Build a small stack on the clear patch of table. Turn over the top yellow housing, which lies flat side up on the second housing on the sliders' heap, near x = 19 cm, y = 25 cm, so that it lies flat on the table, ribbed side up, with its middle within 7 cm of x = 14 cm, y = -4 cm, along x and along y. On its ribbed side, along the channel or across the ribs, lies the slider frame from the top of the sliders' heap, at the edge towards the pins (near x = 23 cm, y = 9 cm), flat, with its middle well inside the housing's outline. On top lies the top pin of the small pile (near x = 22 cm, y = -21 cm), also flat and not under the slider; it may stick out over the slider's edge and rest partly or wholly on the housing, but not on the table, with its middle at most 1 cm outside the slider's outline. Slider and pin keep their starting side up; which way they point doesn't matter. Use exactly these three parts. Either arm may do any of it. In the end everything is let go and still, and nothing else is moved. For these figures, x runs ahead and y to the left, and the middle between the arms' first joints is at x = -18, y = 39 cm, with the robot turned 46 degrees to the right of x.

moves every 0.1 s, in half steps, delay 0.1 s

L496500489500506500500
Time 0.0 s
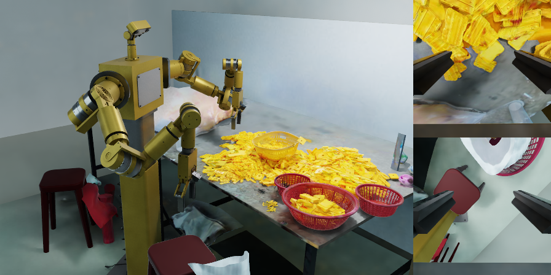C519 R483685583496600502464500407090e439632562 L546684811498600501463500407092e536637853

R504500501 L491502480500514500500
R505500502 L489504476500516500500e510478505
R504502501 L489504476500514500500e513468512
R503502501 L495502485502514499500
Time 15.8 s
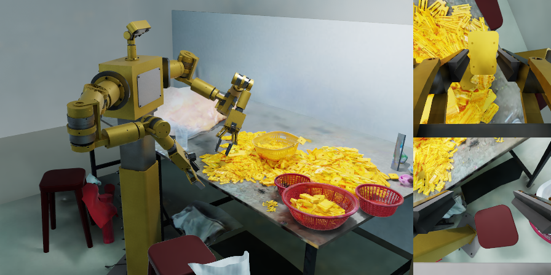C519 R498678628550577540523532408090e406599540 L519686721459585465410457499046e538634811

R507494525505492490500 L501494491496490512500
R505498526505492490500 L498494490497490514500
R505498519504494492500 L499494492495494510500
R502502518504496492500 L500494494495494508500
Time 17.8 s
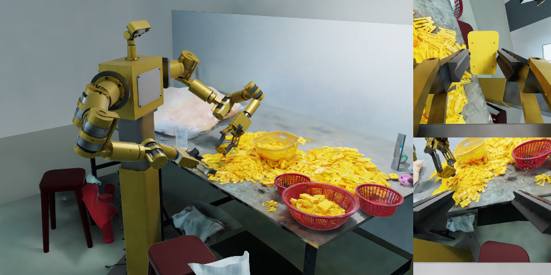C519 R506672654559548565559529425090e410606542 L518678711443555438438422488046e534645821

R504500528505492492500 L501492491494492513500
R502504529506492493500 L498492490494492513500
R503504520507496495500 L499496492497494510500
R499506520507496495500 L499496492495492510500
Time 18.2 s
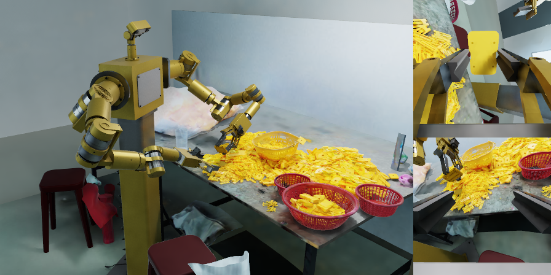C519 R508671659559541569565526429090e409615543 L518677709442547433445417488046e532648822

R503502525505492492500 L498492490494492513500
R501504527505492492500 L497494492497492514500
R504504528505494492500 L498492490497492514500
R501502521505496496500 L498496494495494510500
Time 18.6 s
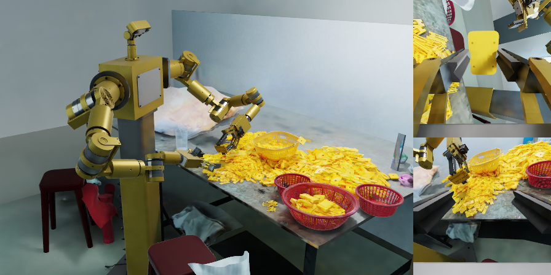C519 R509670663558535574571523433090e407625546 L519675707443540429453412488046e530650824

R504500522506494493500 L499494492495494510500
R507498525505492490500 L499494492496492512500
R504500528507494491500 L498492490494490513500
R507496530505492490500 L498494490494492513500
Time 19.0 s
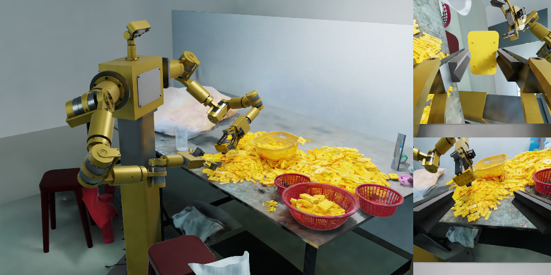C519 R511669669556527578576519438090e406635551 L519673705445532423463408489046e527654826

R504498522504494494500 L497496492497494510500
R508494521505496492500 L499494492497494510500
R508496527505494492500 L498492490494492513500
R508496529505492492500 L498492490494492513500
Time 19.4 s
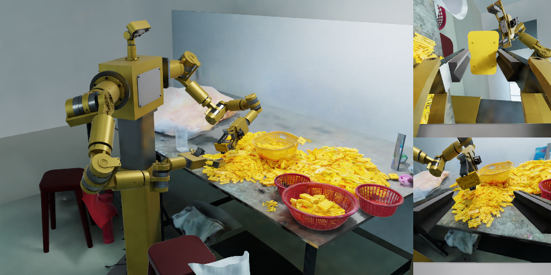C519 R512669674554521581580516443090e406644556 L519671703446524419471405491046e524657827

R510494526507492489500 L497494491494492513500
R508496521505494492500 L497496492497494510500
R506496521504496492500 L496496495497494510500
R508494521505494492500 L499492492495494510500
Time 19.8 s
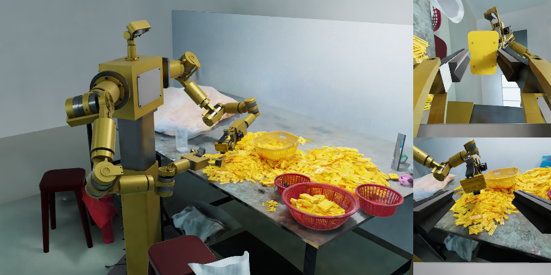C519 R513668679551515585584512447090e408651562 L519670701449517416479403493046e520660828

R506496521505494492500 L497496492496494512500
R509496520504496492500 L499494492497494510500
R507496519504496494500 L498496494497494510500
R505496515504496494500 L498496494496496508500
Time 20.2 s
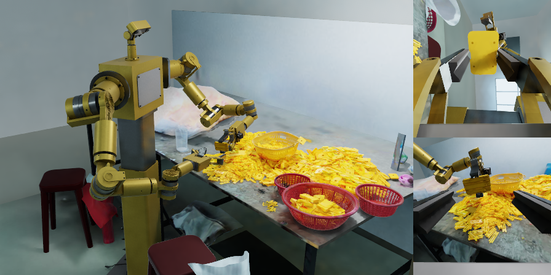C519 R514668683548510587587508451090e409656568 L519669699452511413486401495046e517662829

R504496511502496495500 L499498496498498505500
R504496511501498497500 L499496496498496505500
R504496511502498495500 L499496496498496505500
R504496511502496495500 L497498497498498505500
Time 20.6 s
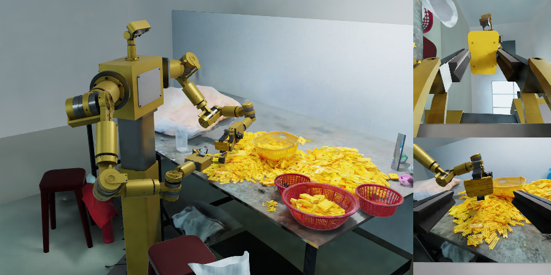C519 R515667685546507589589505454090e411658571 L518668699454508412490401496046e515664829

R505498509503496497500 L501498496498498505500
R505496509 L501498496499498504500
R503496509501500497500 L499498496499496504500
R501496508501498497500 L499498498
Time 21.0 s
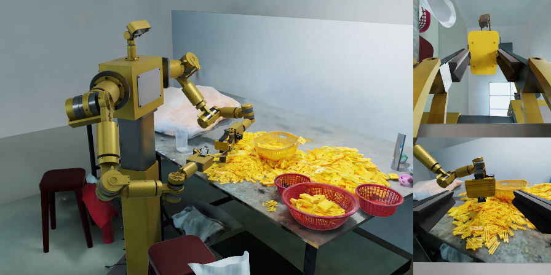C519 R515666687544504590589504456090e412660574 L519667698456505411494400497046e513665829

R502498506501498497500 L497498499499498503500
R504498505
R502498506501498497500 L499500498499500503500
R501498504 L499498498499498503500
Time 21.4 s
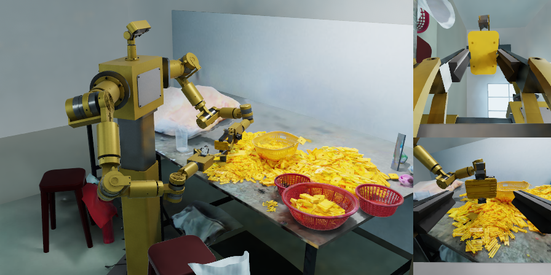C519 R515666689543503590590503457090e413661575 L518667697457504410496400498046e512666830

R503500503 L499498496499498503500
R502498506501498497500
R502498506 L499498498499500503500
R504498505 L501498497499498503500
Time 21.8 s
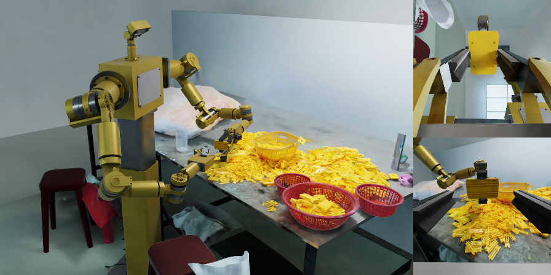C519 R516666689542502591591502458090e414661576 L518666697457503410497400498046e511666830

R501498504501498497500
R501498504 L497500499499498503500
R504498505501500497500 L499498498
R502498506 L499498498499498504500
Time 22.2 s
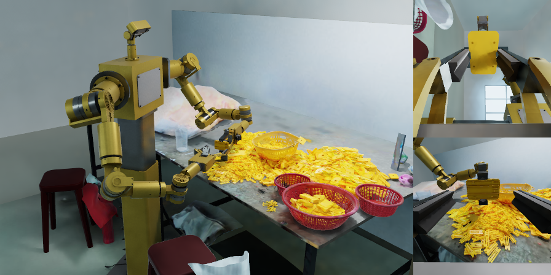C519 R516666690541501591591501459090e415662578 L518666697458501409498400499046e510667830

hold
hold
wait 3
R503500509502498499500
R508502516
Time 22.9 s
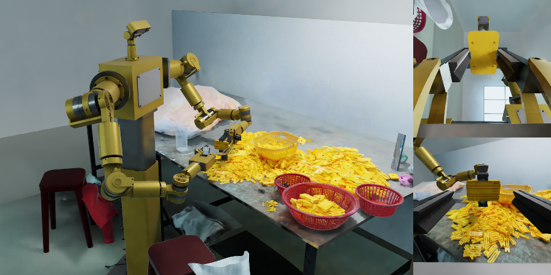C519 R517666691541500591591500459090e415662579 L518666696459501409500400499046e510667830

R511498517
R507498514
R505498513
R505500515
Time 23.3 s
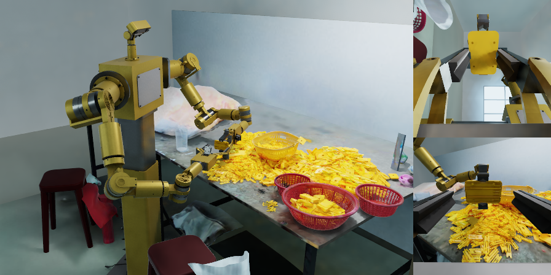C519 R518666694541499591591500459090e417663582 L518666696459501409500400499046e510667830

R505500515
R507498512502498499500
R506498511
R506498511
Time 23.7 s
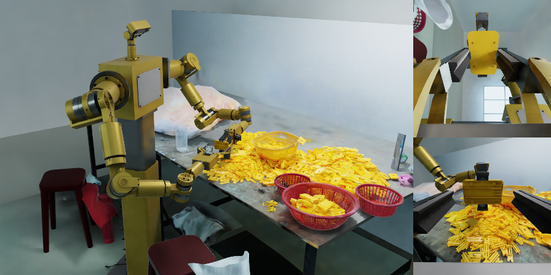C519 R520666697540499592592501460090e419664584 L518666696459501409500400499046e510667830

R503500509
R503500508
R502500506
R504498505
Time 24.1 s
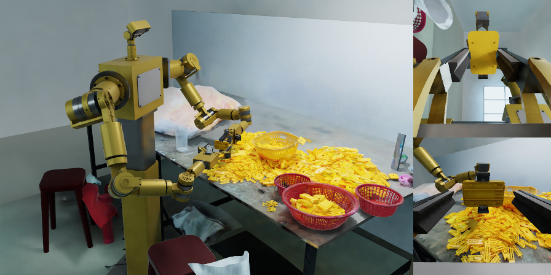C519 R520666698540499592592501460090e420664585 L518666696459501409500400499046e510667830

R504498505
R502500506
R502500506
R502500506503500501500
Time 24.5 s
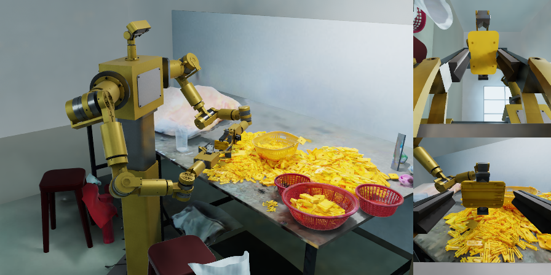C519 R521666699540499592592501460090e421664586 L518666696459501409500400499046e510667830

R502500506
R502500506
R501498504
R503500503
